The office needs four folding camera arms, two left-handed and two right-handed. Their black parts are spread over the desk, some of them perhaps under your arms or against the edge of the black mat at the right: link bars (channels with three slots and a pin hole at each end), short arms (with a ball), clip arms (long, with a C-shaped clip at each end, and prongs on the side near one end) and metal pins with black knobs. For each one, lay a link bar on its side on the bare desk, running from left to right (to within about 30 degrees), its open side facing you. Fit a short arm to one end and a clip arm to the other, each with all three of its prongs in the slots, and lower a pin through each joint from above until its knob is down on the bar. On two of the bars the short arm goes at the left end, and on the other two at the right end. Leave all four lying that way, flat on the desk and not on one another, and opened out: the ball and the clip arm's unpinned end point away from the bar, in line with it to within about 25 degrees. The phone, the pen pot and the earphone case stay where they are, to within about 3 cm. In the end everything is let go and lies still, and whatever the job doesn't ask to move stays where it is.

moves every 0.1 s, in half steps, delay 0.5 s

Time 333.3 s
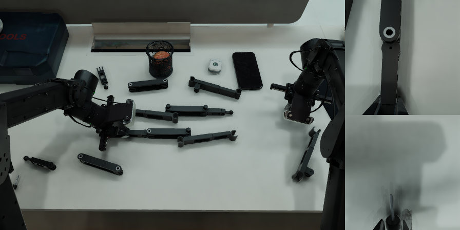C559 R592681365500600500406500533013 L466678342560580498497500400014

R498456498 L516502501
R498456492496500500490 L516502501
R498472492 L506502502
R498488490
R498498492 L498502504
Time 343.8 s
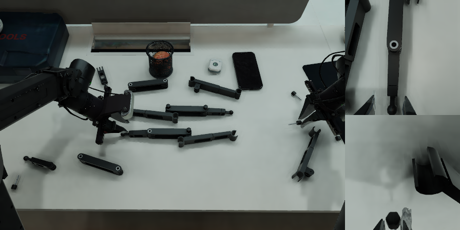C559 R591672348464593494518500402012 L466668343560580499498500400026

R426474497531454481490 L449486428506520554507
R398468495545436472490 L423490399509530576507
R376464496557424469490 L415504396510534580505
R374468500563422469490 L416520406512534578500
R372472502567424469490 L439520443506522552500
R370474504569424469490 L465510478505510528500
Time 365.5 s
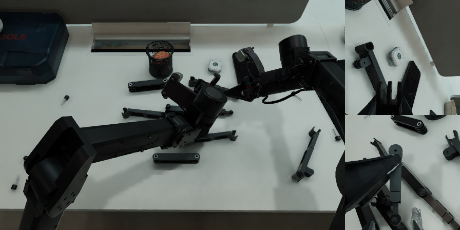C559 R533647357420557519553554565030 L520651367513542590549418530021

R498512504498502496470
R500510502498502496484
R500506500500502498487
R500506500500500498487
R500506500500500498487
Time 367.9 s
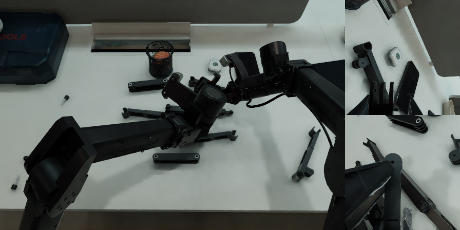C559 R526654359421559518555554563014 L520651367514541590548418530036

L490474448
R500498496502498498490 L457472438492490498500
R502496492504496496490 L425480437484482495500
R516500457521480483490 L383496443474470493500
R529504425537466470490 L361508446469462489500
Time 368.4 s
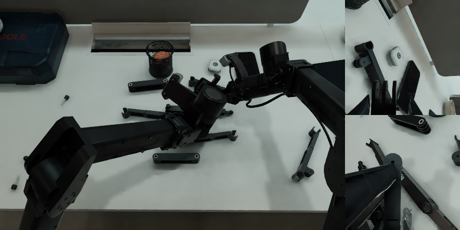C559 R525654359420557518554555564014 L520651365514541590549418530036

R539522396548448460490 L351516443465456486500
R543544384552436456490 L351520441465454484500
R545568382548428458490 L355526436465454478500
R545578388544424460490 L357530436465452476500
R531568423533442472490 L357530436467450471495
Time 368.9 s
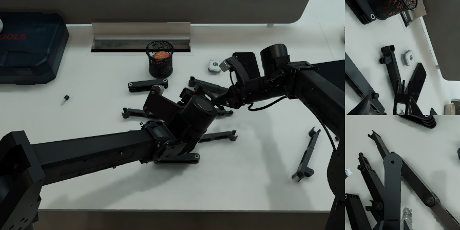C559 R527654351423562515550544575014 L502646350504553585539421547036

R518554453521460481490 L359532434469450469495
R505548482514480491490 L363536434470448467495
R496550494506492494490 L367538434472448465500
R488538503 L375538438476448465500
R482526501 L383538439478450465500
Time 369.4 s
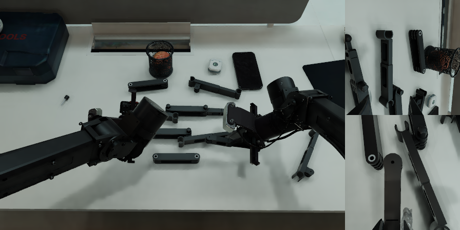C559 R536668324438578502509505599014 L467649337487573567501433574035

R486512501 L397536445482456467500
R492510498 L410534450485460469500
R500508498 L422532455489464470495
R502508498 L428532457489468472495
R504506498 L434532461491470474500
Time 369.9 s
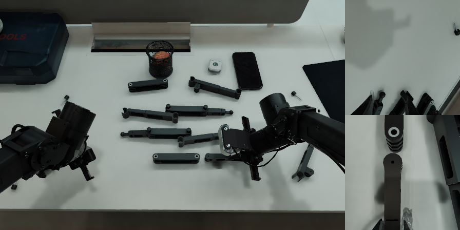C559 R534676322440580501499499600014 L435656324486588546451453574030

R504506498 L436530463493472474500
R504506498 L438530465495472474500
R504506498 L440530467497472474500
R502504498 L440532467499470472500
R502504498 L440532467499470472500
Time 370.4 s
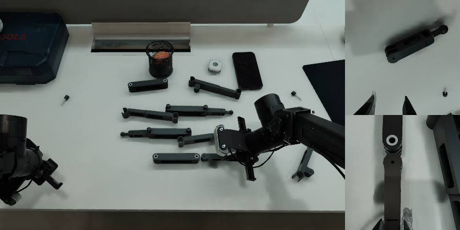C559 R533676323440580501499499600014 L413663314493593537421473554026

L447530470501472474500
L455526474503476476500
L477516483503486484500
L496506492502496492500
L506502498
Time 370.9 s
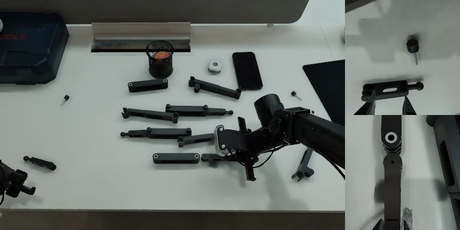C559 R533677323441581501500499600014 L396670306502594535405491530026

L508504498
L508504498
L508504496
L506502496
L506502496
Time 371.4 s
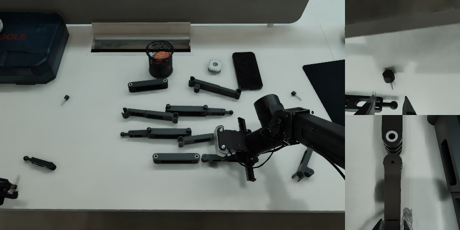C559 R533677322441581501500499600014 L389673303505593537402498519026

L504502498
hold
hold
hold
R498498500 L500510502500498500500
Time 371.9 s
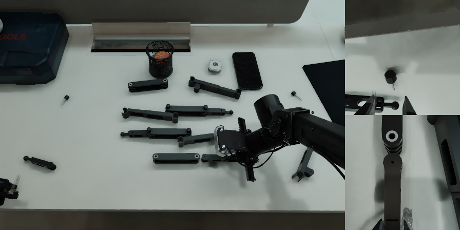C559 R533677322441581501500499600014 L390673303507593537402500519026

R498496498 L500522504500494500500
R498496500 L498534508500490500500
R496496500 L496540510500488502500
R496496500 L494532508500492504491
R494498500 L490520508500496504491
R492498502 L490508506500498504478
R488498503 L496508500498498502482
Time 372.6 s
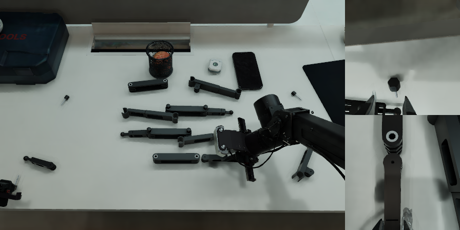C559 R533677322441581500500500600014 L391677303508593536401502517026

R492498502 L502508494498498500489
R498500502 L500508494498498500489
R496500502 L500506494496498500489
R490498502 L502506494
R492500504 L500486494
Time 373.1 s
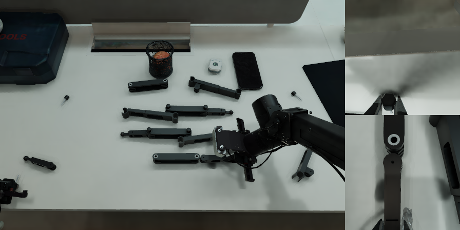C559 R532677322442581500500500600014 L390681305505592538401500514012

R498500504 L500468494
R494500504 L498456496
R486500503 L498456498
R480500503 L500476496
R480500503 L498492496
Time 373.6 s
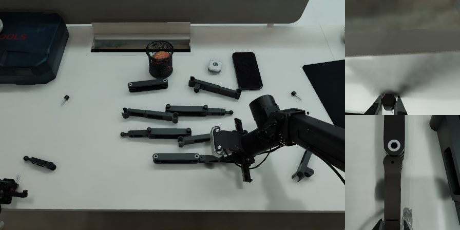C559 R530677322442581500500500600014 L391680305506593537401501513012

R488500505 L496498498
R496500504 L494498500
R500498504 L496498500
R500498504 L496498500
L496498500
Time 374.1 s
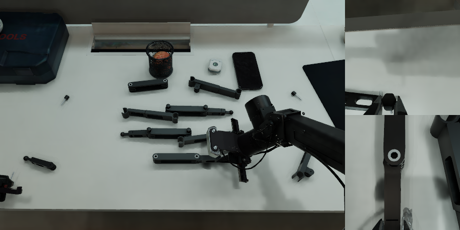C559 R528678322441581500500500600014 L391673304506593537401502513012

L496498502
hold
hold
hold
hold
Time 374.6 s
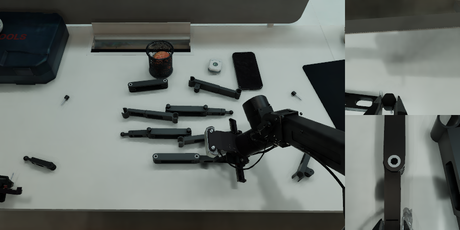C559 R527678322441581500500500600014 L391673304506593536401501513012

R498500500500500502514 L516494503500514508490
R498500500500500502513 L532488505501528516490
R498500500500500502510 L562482503501552528490
L582480500502570536490
R504490498 L584482500502572538490
R506478500 L576486499502568536490
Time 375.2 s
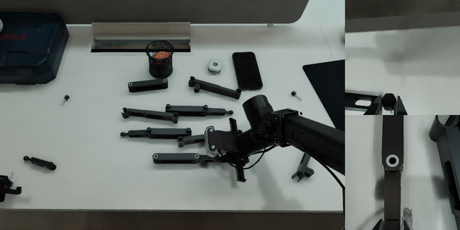C559 R527678322442581501500500600016 L391672305504593537401499515012

R516456499500502500500 L570488499502562534490
R522440499500504500500 L566490499504558534490
R554438504486530493500 L562490501506556534490
R582444508471554485500 L558492501506554534490
R613456515459582476500 L556492503507552532490
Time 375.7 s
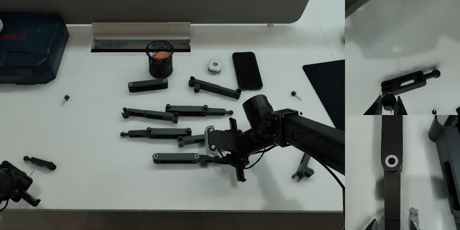C559 R527677322442581500500500600025 L409667307499592540426473561012

R625466514453598474500 L556490505509550532490
R631478514453608474500 L560490507512552534490
R631486514455612474500 L564488509514554535490
R631496516459612476500 L571486511518558537490
R631506514461614476500 L577484515522562539490
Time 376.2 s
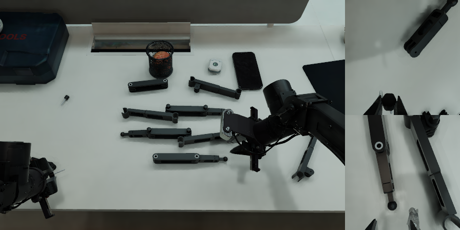C559 R542663326449586507531511594025 L425664307497589546471455585012

R631514514465616476500 L593484518528570543490
R631520516469616475500 L605482519532576547490
R623526514475608475500 L617482521538582548490
R613530511479598477500 L625482520544586550490
R570518503487564485500 L625484518546580548490
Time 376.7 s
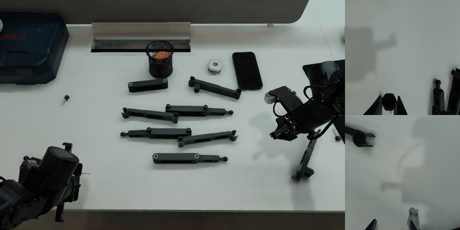C559 R573660331476597509594520528025 L443662308499583556527447580012

R534508498494532490500 L621486517546574544490
R514498497498512494500 L613490517548568540490
R506498498 L611488517548564534490
R504498498 L609490513547558530490
R504500498 L611492511547556528490
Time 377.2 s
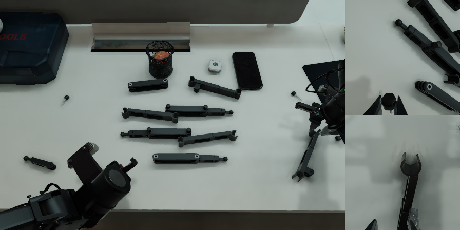C559 R599666335498600501587502451025 L471661311515568572585454525012

R506500498 L605492509545552522490
R504498498 L598492508543548518490
L564490505530530509490
L534486502518516503490
L512486501508506498490
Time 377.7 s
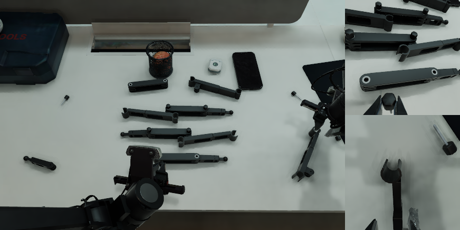C559 R600666335499600500584501446025 L497663313537550578593483467012

L508490500
L504494500
L502494500
L502494500
L502494500
